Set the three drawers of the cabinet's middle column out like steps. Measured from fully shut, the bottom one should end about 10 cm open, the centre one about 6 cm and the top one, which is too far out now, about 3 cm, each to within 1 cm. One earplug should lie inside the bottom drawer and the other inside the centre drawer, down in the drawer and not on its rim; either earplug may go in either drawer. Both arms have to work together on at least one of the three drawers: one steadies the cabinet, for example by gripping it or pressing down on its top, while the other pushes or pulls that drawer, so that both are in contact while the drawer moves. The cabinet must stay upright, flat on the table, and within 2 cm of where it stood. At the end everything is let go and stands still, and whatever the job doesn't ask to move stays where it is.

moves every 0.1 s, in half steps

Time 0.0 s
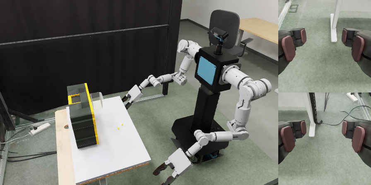C534 R455843685431568478469500595101e606784745 L538853481429565472465502594102e695787534 E500534

R509484493501500503500e508502501 B500500502
R530442477502502511500e530506505 L500496494
R559396451499504519500e554508509 L501496492
R580370438494504523500e567508510 L500498496
R581370443490504522500e563506508
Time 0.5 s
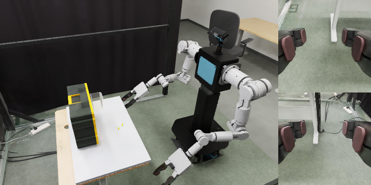C534 R468819675421557478472498596101e615785747 L538853480429565472465502594102e696787534 E500534

R557412466491504512500e541502505
R523466489496502505500e516500502
R504494501
R498500506
R497500508
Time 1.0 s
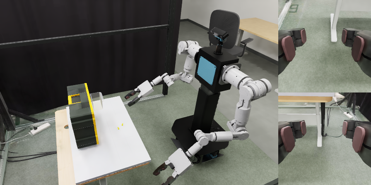C534 R474811670418553476472500596101e620785747 L538853480429565472465502594102e696787534 E500534

R497500508
R495498507
R499500504
hold
R499492497e499500497
R496466482499500508500e498502489
R497432463498502516500e501502481
R501402445498502523500e498502470
R509374429494500528500e499502463
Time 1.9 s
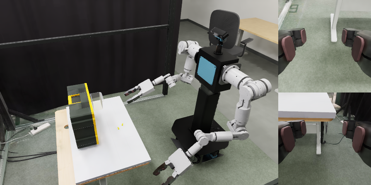C534 R473794663411541478475497597101e620786743 L538853480429565472465502594102e696787534 E500534

R518350423491502531500e498500459
R527336421490502533500e497500456
R538330420488498534500e499498457
R547338432486498533500e502498465
R548358445488500527500e502498467
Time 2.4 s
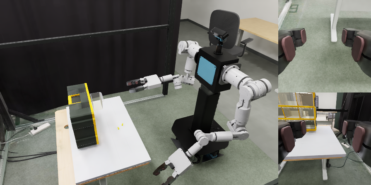C534 R482750644403509476476501597101e620785733 L538853480429565472465502594102e696787534 E500534

R543392458490498520500e500498472
R529436474493498512500e500498487
R510476491e500500496
hold
hold
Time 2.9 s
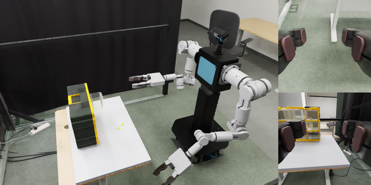C534 R487738640403501475475503597101e619785729 L538853480429565472465502594102e695787534 E500534

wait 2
L494498511e495500502
L479490545503502497500e479502511
L460478590507504494500e456502522
L445456625507506494500e439500533
L438432648507506494500e424496542
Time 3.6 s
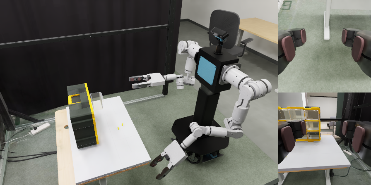C534 R487738639403501475475503597101e619785729 L531847501432569476467500594102e685786539 E500534

L437406656504506495500e414490547
L442382655e408484551
L454366645e410478552
L469360629e413472551
L483364609e420468547
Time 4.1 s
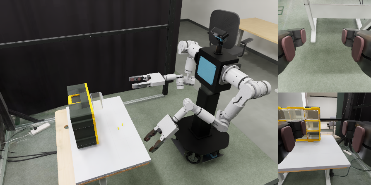C534 R487738639403501475475503597101e619785729 L520815537433571478469500595102e663782552 E500534

L491378586500500504500e433470541
L498404561e452476531
L501442537e470484519
L499478515e489494507
L499496504
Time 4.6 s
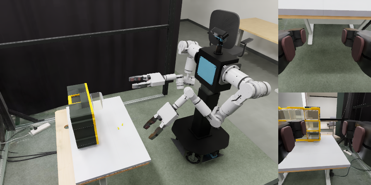C534 R487738639403501475475503597101e619785729 L520798549432570478469499595102e653777558 E500534

hold
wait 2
L488492504499500502500e494498498
L459468519500506506500e475488486
L422436537498516512500e453476472
L393406552496522518500e432460460
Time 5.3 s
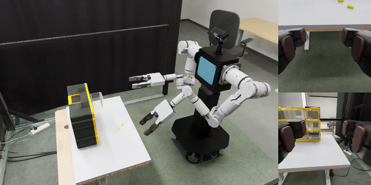C534 R487738639403501475475503597101e619785729 L508788555426565483476498597102e646772554 E500534

L379380561495524519500e415444449
L372358567495528519500e404424443
L374340568494528521500e403408440
L385328568494526521500e407394442
L400326561495524519500e416384445
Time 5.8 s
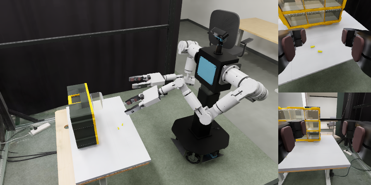C534 R487738639403501475475503597101e619785729 L476749575413550502503500600102e623751539 E500534

L414324553496522518500e425378449
L431332542498518516500e440380454
L449346532499514515500e456390462
L464370523500510513500e468404471
L475400514499506508500e480426480
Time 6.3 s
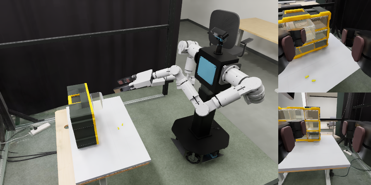C534 R487738639403501475475503597101e619785729 L461710586409539515517502599102e609723529 E500534

L488440508499504504500e489454489
L497476503e498484495
L498494499
hold
hold
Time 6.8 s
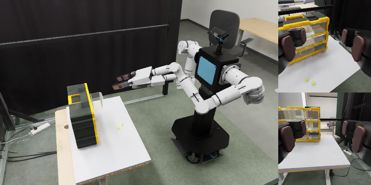C534 R487738639403501475475503597101e619785729 L460705586409538516518502598102e608718527 E500534

hold
B503503499
B507507499
B510510499
B513513500
B514514500
B515514499
B515514499
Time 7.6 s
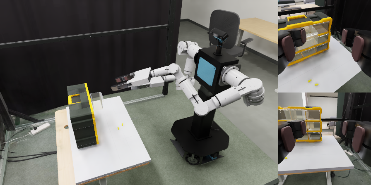C534 R484738634403501475475503597101e617785724 L458705582409538516518502598102e605718523 E500534

B515514499
B515514500
B515514499
B514513499
B514513499
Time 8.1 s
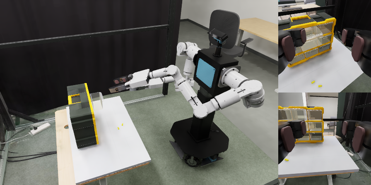C534 R482738629403501475475503597101e614785718 L455705576409538516518502598102e602718517 E500534

B514513500
B514514499
B515514499
B515514499
B515514499
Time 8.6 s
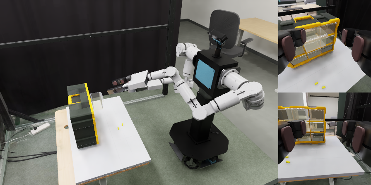C534 R479738624403501475475503597101e612785713 L452705571409538516519502598102e600718512 E500534

B515514499
B515514499
B514514499
B514514500
B514513500
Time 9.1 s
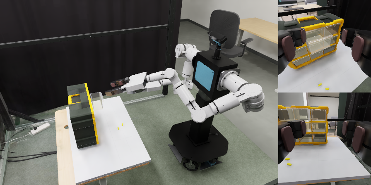C534 R476738618403501475475503597101e609785707 L449705565409538516519502598102e597718506 E500534

B515513499
B515513499
B515514499
B515514499
B514514499
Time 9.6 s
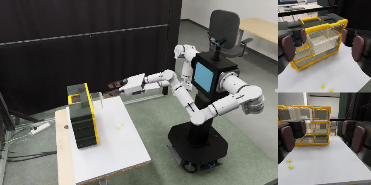C534 R473738613403501475475503597101e606785702 L446705560409538517519502598102e594718501 E500534

B514514499
B514514500
B515514499
B515514499
B515514499
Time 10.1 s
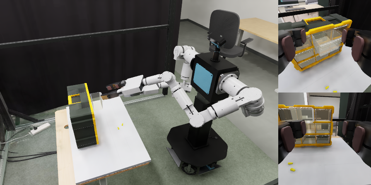C534 R470738607403501476476503597101e604785696 L444705555409538517519502598102e591718495 E500534

B515514500
B514513499
B514513499
B514513499
B514514499
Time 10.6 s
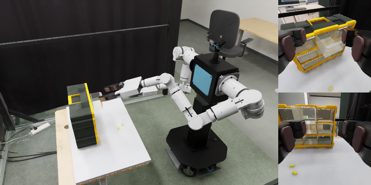C534 R468738602403501476476503597101e601785691 L441705549409538517519502598102e588718490 E500534

B515514499
B515514499
B515514500
B515514500
B515514499
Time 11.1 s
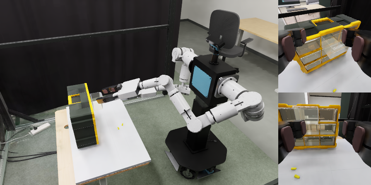C534 R465738597403501476476503597101e598785685 L438705544409538517519502598102e585718484 E500534

B514514499
B514514499
B514514499
B514513499
B515513499
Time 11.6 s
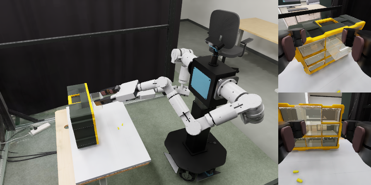C534 R462738591403501476476503597101e596785680 L435705539409538517519502598102e582718479 E500534

B515513500
B515514499
B515514499
B515514499
B514514499
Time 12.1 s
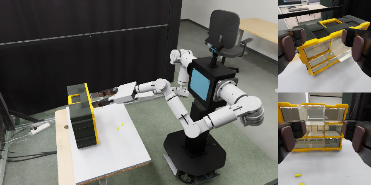C534 R459738586403501476476503597101e593785674 L432705533409538517519502598102e579718473 E500534

B514514500
B514514500
B515514499
B515514499
B515514499
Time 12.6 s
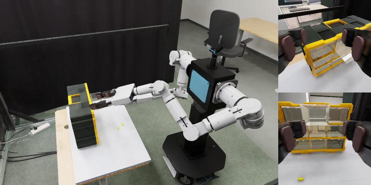C534 R456738580403501476476503597101e590785669 L429705528409538517519502598102e576718468 E500534

B515514499
B514513499
B514513499
B514513499
B514514500
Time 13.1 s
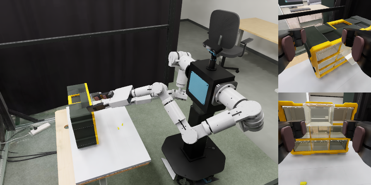C534 R454738575403501476476503597101e587785663 L426705523409538517520502598102e573718462 E500534

B515514500
B511511499
B508507499
B504504500
hold
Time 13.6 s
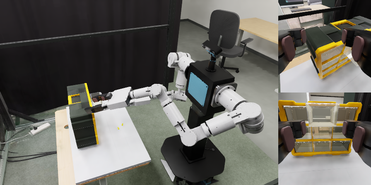C534 R452738571403501476476503597101e585785659 L425705519409538517520502598102e572718459 E500534

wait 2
R489500496500500500460 L498502499500500500460
R477500492500500500460 L496504501500500500460
R473500492500500500478 L494506500502500501460
R473498492500500500485 L492506497502500501460
R475498493500500500516e461496501 L492508497500500500478e500494489
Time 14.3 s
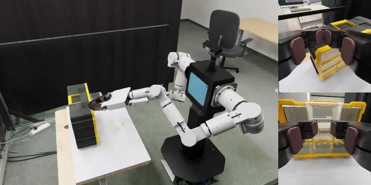C534 R447738569403500476476503597042e581784657 L423706519409537518520502598011e572718458 E500534

R475498493e458494504 L494506498500500500485e500492489
R473496492 L494504498500500500495
R480498495 L496504501
R480500495500502500506 L494504498
R477500494500500500505 L494504498
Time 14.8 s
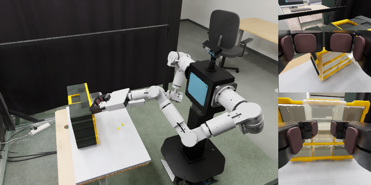C534 R441738567403500476476502597043e574783657 L422707518409537518520502598000e572718457 E500534

R476498491e464494504 L494506500
R473498492e461492503 L494506500
R473496492 L494506498
R473498492499502502505 L492506497
R473498492499502502506 L492506499
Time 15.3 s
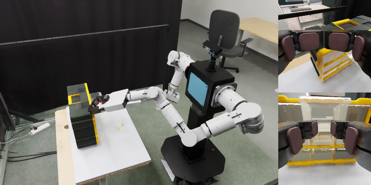C534 R433738565403500476476502597043e566781656 L420709518409537518520502598000e572718457 E500534

R483502494 L496504501
R482498496e473492503 L496504499
R475500493e467490503 L494504500
R473498492500500500505 L494506500
R475498493500500500506 L494506498
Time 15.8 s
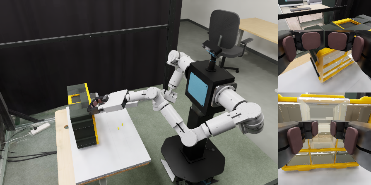C534 R427737563403500476476502597043e561779655 L419710518409537518520502598000e571718458 E500534

R475498493 L494506498
R477498494 L494504500
R480498495 L494504500
R482500496e476490502 L496504499
R487500495500500500505e477490505 L496504499
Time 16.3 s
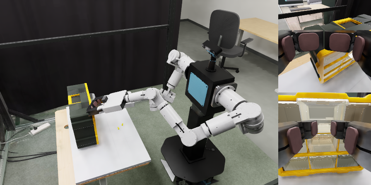C534 R421737562403500477477503597043e556777654 L417711518409537518520502598000e571718458 E500534

R489498496 L494504498
R491500497 L494504498
R500498500 L496504499
R506494502500500500507
R508492503500500500505
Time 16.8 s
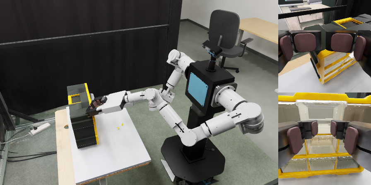C534 R420736562403500477477503597043e554777655 L416711518409537518520502598000e571718458 E500534

R508494503
R506496502
R506496502e492496506
R506496502500500500505e490496505
R504496499500500500506
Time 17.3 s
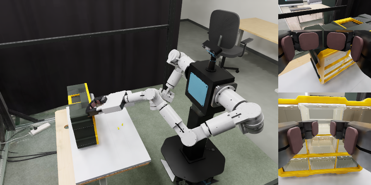C534 R422735562403500477477503597042e554776655 L416711518409537518520502598000e571718458 E500534

R504496501500500500505
R504496501
R504496501
R504498501
R502498501500500500506
